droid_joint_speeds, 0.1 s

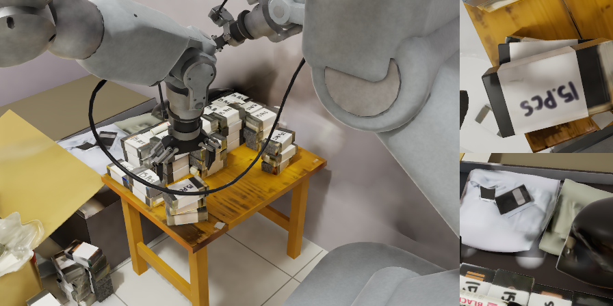R joints -72 82 30 101 5 -33 -9, 542 -196 256, 81 14 -57, 16 -99 -2, 100. L joints 13 -56 72 -98 -107 25 -53, 336 64 112, 16 -7 -98, -41 -91 0, 100. Camera -244 595 679, 54 -64 -55, -76 -65 0

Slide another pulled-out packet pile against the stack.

[0.00, 0.00, 0.00, 0.00, 0.00, 0.00, 0.00, 0.00, -0.01, 0.02, 0.03, -0.01, 0.02, 0.00, 0.02, 0.00]
